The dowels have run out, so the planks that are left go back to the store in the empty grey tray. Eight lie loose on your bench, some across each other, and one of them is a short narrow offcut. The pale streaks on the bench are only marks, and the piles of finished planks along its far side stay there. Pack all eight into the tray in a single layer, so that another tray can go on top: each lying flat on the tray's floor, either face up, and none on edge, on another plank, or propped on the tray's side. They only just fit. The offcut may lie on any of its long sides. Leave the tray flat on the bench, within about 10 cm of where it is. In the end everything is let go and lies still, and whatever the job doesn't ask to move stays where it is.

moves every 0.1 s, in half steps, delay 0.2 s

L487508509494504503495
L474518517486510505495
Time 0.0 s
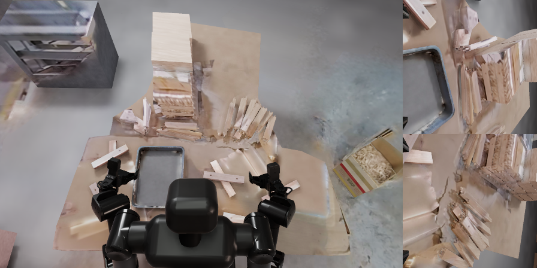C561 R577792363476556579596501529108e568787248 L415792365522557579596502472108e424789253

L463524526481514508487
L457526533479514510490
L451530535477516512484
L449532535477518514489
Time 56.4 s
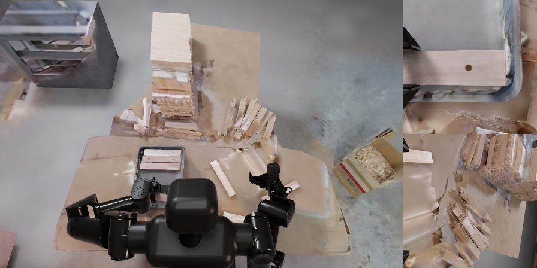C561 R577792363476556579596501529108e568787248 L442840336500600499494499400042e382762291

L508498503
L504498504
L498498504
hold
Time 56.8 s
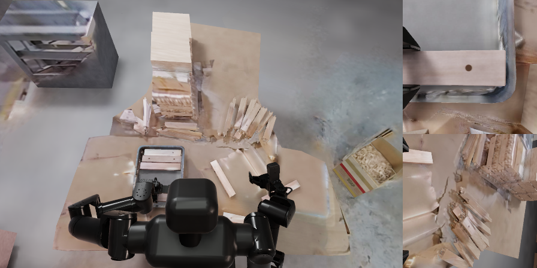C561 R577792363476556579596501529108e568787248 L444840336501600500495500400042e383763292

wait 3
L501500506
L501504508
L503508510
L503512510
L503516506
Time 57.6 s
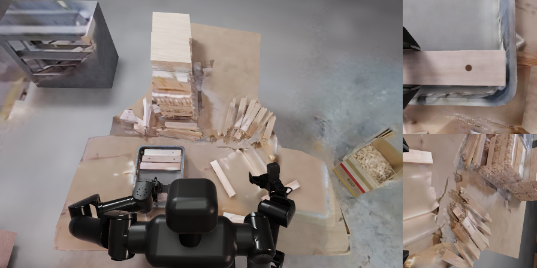C561 R577792363476556579596501529108e568787248 L444841337500600500495500400042e383764292

L500516502
L502518498
L502518498
L502520498
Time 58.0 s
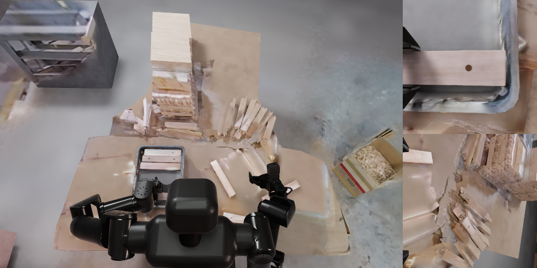C561 R577792363476556579596501529108e568787248 L444843338500600500495500400042e384765292

L502520498
L502518498
L502514498
L500512498
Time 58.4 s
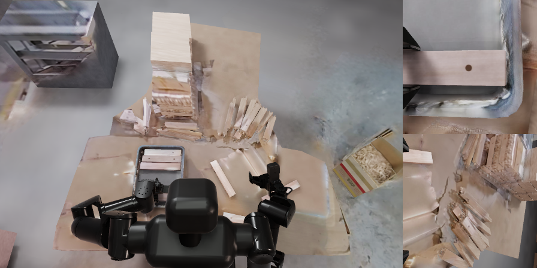C561 R577792363476556579596501529108e568787248 L444847338500600500495500400042e385766292

L502510498
L502510498
L502510500
L502512500
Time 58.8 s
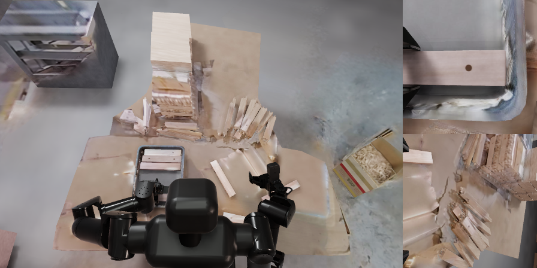C561 R577792363476556579596501529108e568787248 L444849338500600500495500400042e386767291

L502508500
L502502498
hold
hold
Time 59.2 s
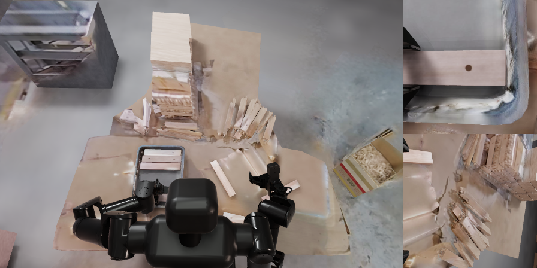C561 R577792363476556579596501529108e568787248 L444851338500600500495500400042e386767291

L502500498498498500514
L502500498498498500509
L502500500500500500506
hold
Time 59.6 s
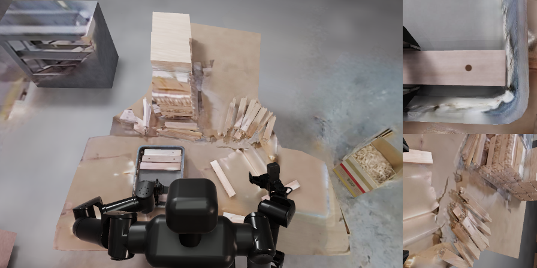C561 R577792363476556579596501529108e568787248 L444851338500600500496500400046e386767291

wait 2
L500484500
L500466500
L498448498500498500500
L495438494
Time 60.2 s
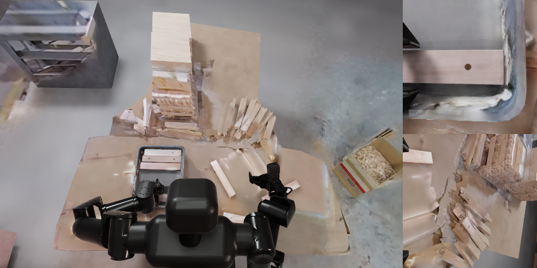C561 R577792363476556579596501529108e568787248 L444849338500600500496500400050e386767291

L488442479502496500500
L478450464502494500500
L470466445498492500500
L466478441498492500500
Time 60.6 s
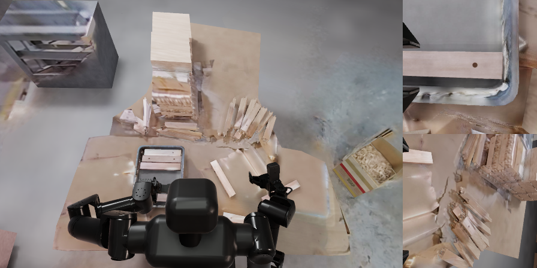C561 R577792363476556579596501529108e568787248 L442838335500600501499501400050e382762291

L465488437498492498500e470472441
L465492435498492498500e471470437
L463498434498492500500
L463502432498490500500
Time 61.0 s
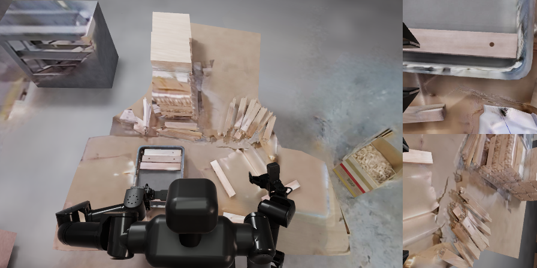C561 R577792363476556579596501529108e568787248 L435833325500600501504501400050e375756283

L465506437498490500500
L470506447498492500500
L476506458
L485504475
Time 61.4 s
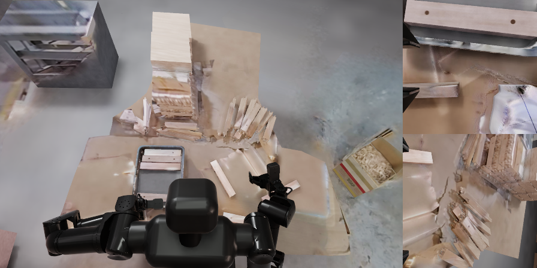C561 R577792363476556579596501529108e568787248 L428834313501600501510501401050e371748273

L488504479498498502500e498494478
L490504479500496500500e499494476
L491506475
L490504481498498500500
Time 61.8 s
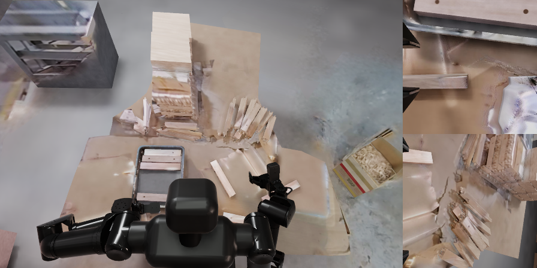C561 R577792363476556579596501529108e568787248 L425835308500600501512501401050e369744269

L490502485
L493502487498498500500
L493502489
L495502488
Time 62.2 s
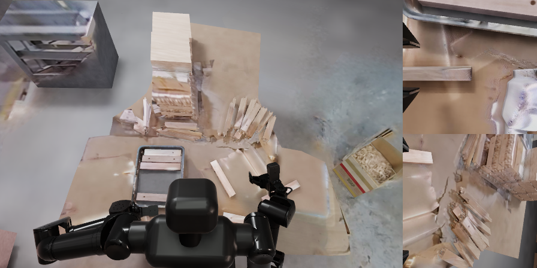C561 R577792363476556579596501529108e568787248 L423835305500600500514500401050e368741266

L495502488500498500500e502500482
L495502490e504502479
L499502490
hold
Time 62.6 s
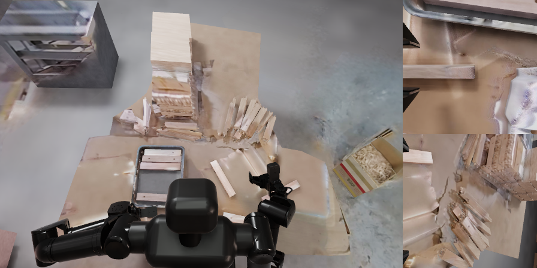C561 R577792363476556579596501529108e568787248 L422836303500600501514500401050e368740264

hold
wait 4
L498522500500500498500
L496542498501500494500
L494532497
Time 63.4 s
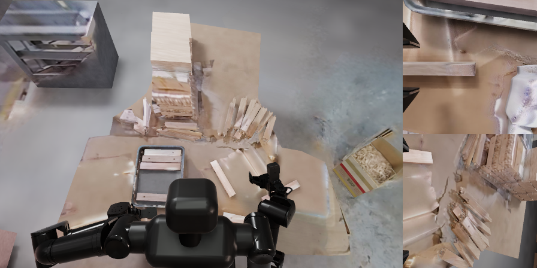C561 R577792363476556579596501529108e568787248 L422836303501600500515500401050e368740263

L491528493
L498530496500498498500
L498530498
L498520500
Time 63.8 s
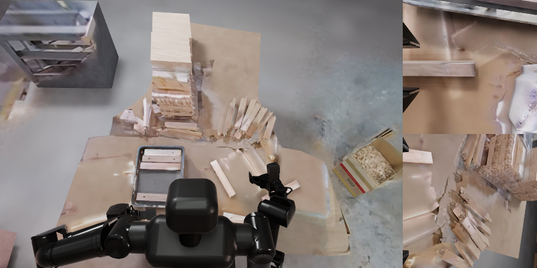C561 R577792363476556579596501529108e568787248 L422843302503600501515500401050e369742260

L498516502
L500516502
L500516500
L500512500
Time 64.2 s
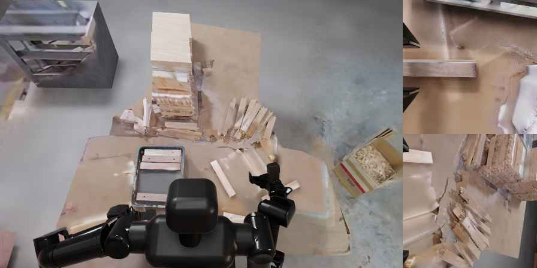C561 R577792363476556579596501529108e568787248 L421847302504600501516500401050e370744259

L498510500
L500510500
L500512500
L500510500
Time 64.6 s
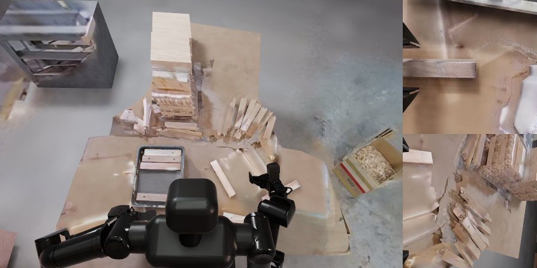C561 R577792363476556579596501529108e568787248 L421849302504600500516500401050e371746259

L500506500500500498460
L500502502500502498460
L498500500500500500470
L498500498500500500489
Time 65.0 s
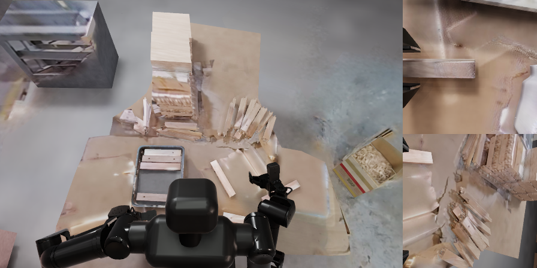C561 R577792363476556579596501529108e568787248 L422851302505600501516500401030e371747258

L498500498500500500489
L500500498500500500489
hold
hold
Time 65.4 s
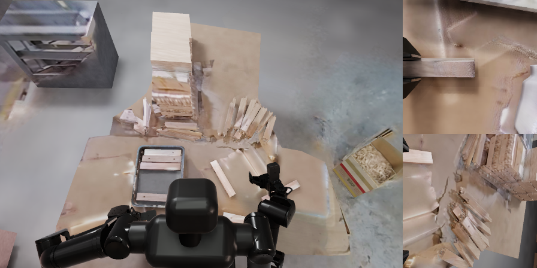C561 R577792363476556579596501529108e568787248 L421851302505600501516500401021e371746258

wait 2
L500484500
L500466500
L500446504
L500438504500502500490
L508438517
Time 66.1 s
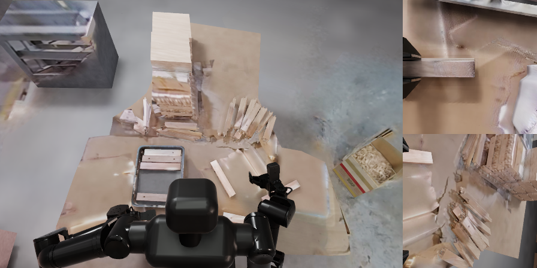C561 R577792363476556579596501529108e568787248 L421846302505600500516500401021e370743259

L513442529500504502490
L523460550502506502490
L529478565502508500490
L530494573502508500490
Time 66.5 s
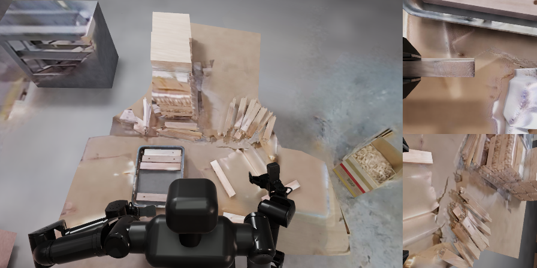C561 R577792363476556579596501529108e568787248 L423835305504600499514499401022e368740264

L530502575502506502490
L532508573502506502490
L532508573502506500490
L530508571502506500490
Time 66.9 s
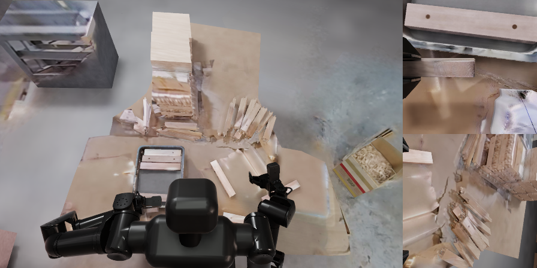C561 R577792363476556579596501529108e568787248 L429834318503600499509499400022e372750273

L530508571502506502490
L529508569502508502490
L530508571502508502490e536542540
L517504544e524526522
